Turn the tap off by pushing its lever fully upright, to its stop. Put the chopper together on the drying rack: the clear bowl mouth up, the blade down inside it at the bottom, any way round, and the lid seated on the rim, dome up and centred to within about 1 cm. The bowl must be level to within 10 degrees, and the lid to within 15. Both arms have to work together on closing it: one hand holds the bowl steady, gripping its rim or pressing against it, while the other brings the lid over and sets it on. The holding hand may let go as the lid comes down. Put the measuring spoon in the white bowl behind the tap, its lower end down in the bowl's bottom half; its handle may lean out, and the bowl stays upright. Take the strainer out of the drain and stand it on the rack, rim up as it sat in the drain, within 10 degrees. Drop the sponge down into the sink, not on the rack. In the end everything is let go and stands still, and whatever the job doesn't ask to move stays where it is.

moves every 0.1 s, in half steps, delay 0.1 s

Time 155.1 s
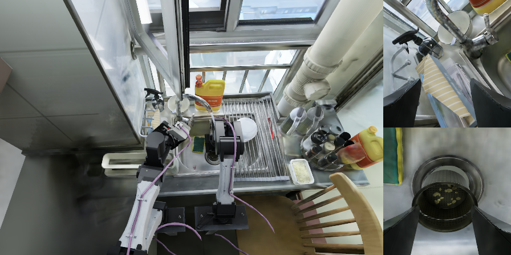C561 R533779368499596529600499506063 L478689355524527593575556464060

R456446488498504500512
R460438487500506498512
R480430469503512497512
R495428450501518494512
R509428434500522492512
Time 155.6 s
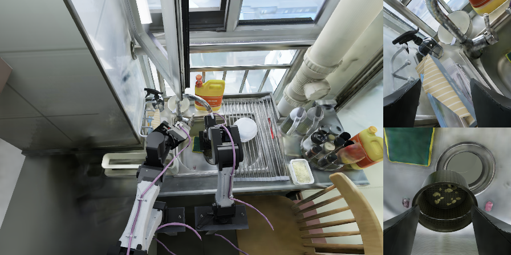C561 R525765365499596529600499506063 L478689355524527593575556464060

R513430433500522492512
R515428434502522492512
R517428434502524492512
R519426445499522494512
R521424453497522495512
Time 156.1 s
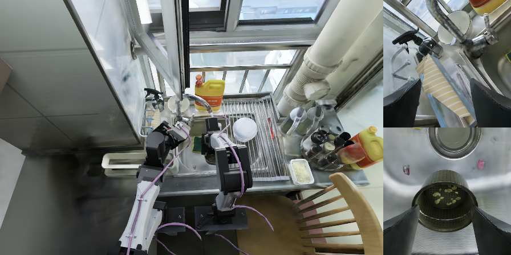C561 R528748350506595530600496494063 L478689355524527593575556464060

R526420469495522497512
R529410490496522499512
R540406515502522502512
R547410521505520503512
R560432516505518503512
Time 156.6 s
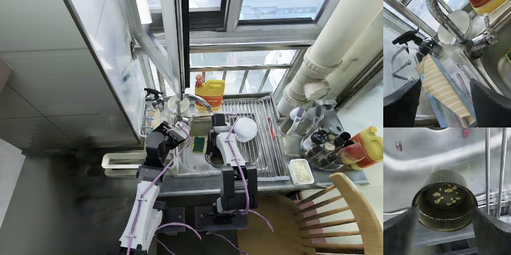C561 R534731342510597522598494481063 L478689355524527593575556464060

R567450511505514505512
R549468509503506503512
R554478508503502503512
R564484508503500503512
R564484508504502501512
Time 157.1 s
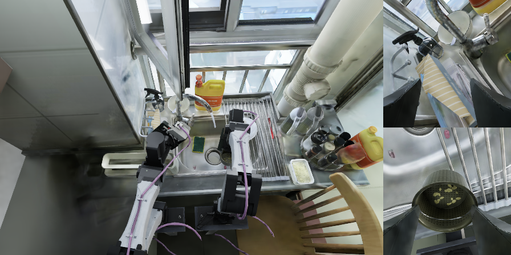C561 R547724341511597523595496470063 L478689355524527593575556464060

R568484509506500501512
R573486511506500501512
R567486511506500501512
R562492514506498501512
R556498515503498503512
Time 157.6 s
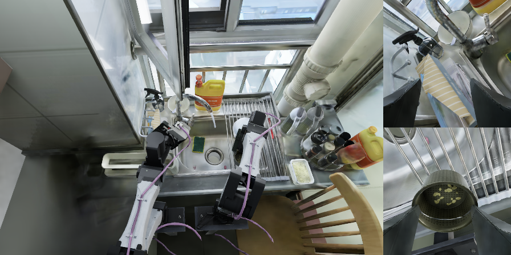C561 R561721339513596524593497463063 L478689355524527593575556464060

R556502515502498502512
R544512516502496502512
R533518518502496502512
R523522516502496502512
R514526511499496504512
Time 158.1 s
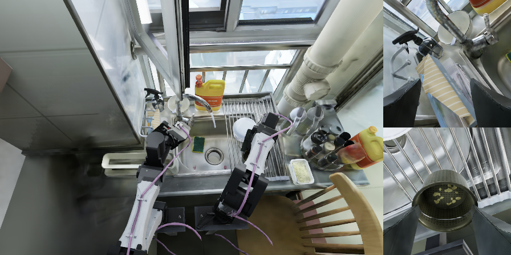C561 R570722340514595527592497461063 L478689355524527593575556464060

R506530508497496505512
R500538502492498506512
R497542497492498506512
R497542497492498506512
R497536497492498506512
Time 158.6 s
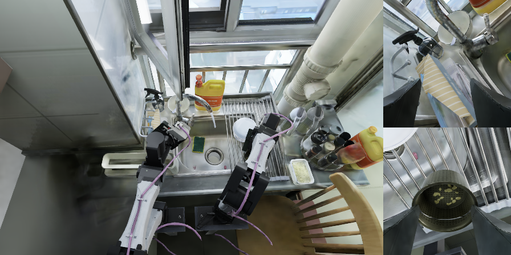C561 R572724341515595529592497462063 L478689355524527593575556464060

R498530498492498506512
R498526498492498506512
R498526500492498506512
R498524500492498506512
R498524500494498507512
R498516500497498503512
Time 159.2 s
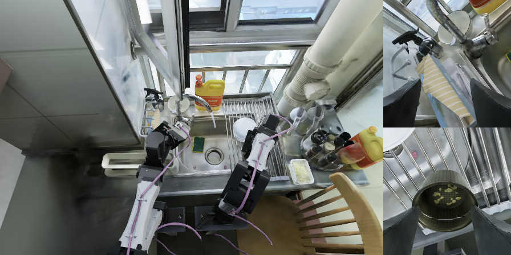C561 R572727341513595527593498462063 L478689355524527593575556464060

R498508500498500502512
R498504500498500502512
R498504500498500502512
R498500500500500500512
R498498500500500500512
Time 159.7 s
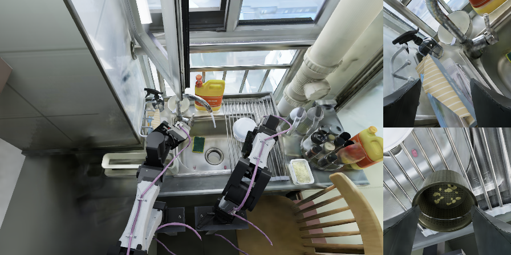C561 R572728341512596526593499462063 L478689355524527593575556464060

R500498500500500500512
R500498500500500500505
R500498500500500500505
R500498500500500500506
R500498500500500500506
R500498500500500500506
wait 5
R500498502502500500496
